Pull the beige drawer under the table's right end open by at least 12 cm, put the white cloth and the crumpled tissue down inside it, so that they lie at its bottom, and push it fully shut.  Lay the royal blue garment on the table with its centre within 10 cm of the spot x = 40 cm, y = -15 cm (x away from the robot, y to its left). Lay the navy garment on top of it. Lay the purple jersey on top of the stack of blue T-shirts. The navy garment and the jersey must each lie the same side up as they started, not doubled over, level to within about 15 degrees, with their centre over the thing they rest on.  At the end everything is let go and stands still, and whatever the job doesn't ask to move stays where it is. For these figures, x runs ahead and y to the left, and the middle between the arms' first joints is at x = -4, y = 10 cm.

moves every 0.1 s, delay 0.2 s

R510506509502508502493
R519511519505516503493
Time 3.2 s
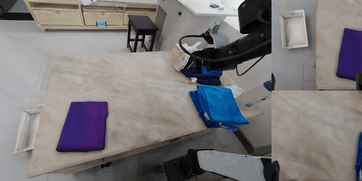C554 R567564329486587548597502526098 L406565286489588546597499526098

R527515524505522505490
R530514521506525506493
R531513521506526506490
R531514520506527506493
R531513521507527506490
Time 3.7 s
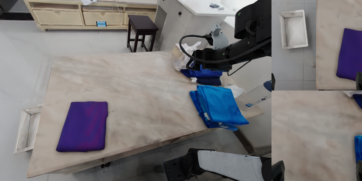C554 R575570339492583556600505507084 L406565286489588546597499526098

R532514521506528506493
R533516522506528507490
R534518523505528507492
R534521523504528507489
R534521523505529507493
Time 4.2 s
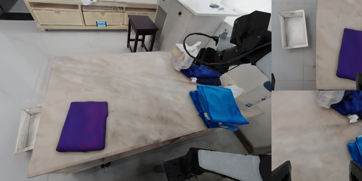C554 R586575350506575566596513476068 L406565286489588546597499526098

R534520523505529507490
R534521521505529507493
R534521521506529507490
R534521521506529506493
R536522521505528506495
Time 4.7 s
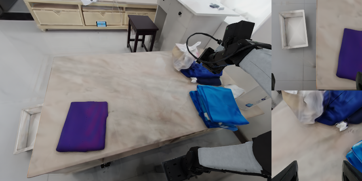C554 R597582360521571567584522450053 L406565286489588546597499526098

R537522522505527506500
R532515519506523504500
R531508521508522503500
R533503525509522503500
R532502524509520503500
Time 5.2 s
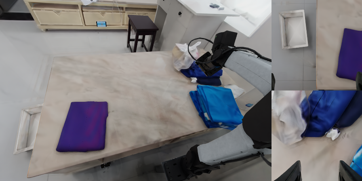C554 R609595369536571561561531427045 L406565286489588546597499526098

R533507524508521503500
R533508525509522503500
R531504523509520502500
R532507522509521502500
R534507525509522502500
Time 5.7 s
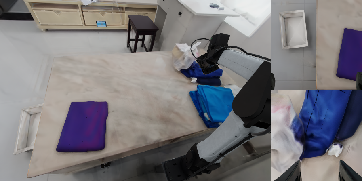C554 R618601378546569556544537418045 L406565286489588546597499526098

R531505523509520502500
R531509521509523502500
R530509520509524502500
R526506515507520502500
R523509510505516501500
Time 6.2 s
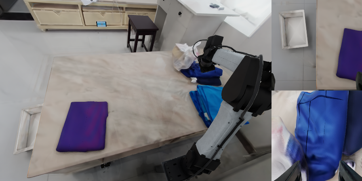C554 R628608387555567549523545414045 L406565286489588546597499526098

R520507508503512500500
R518507508502510500500
R516508506501508500500
R515506505501507500500
R514504504501506499500
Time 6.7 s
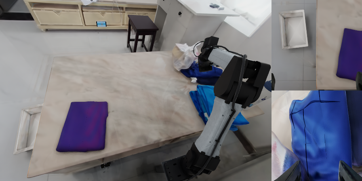C554 R634614393561568542506548413045 L406565286489588546597499526098

R513503504501506499500
R512503504500505499500
R512504504500505499500
R512504503501505499500
R510501501501505499500
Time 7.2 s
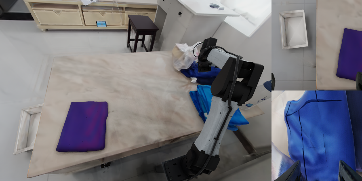C554 R636617394561569539503548412045 L406565286489588546597499526098

R509499500501504499500
R508496501501504498500
R508496501501503498500
R508497500501503498500
R508498500500503498500
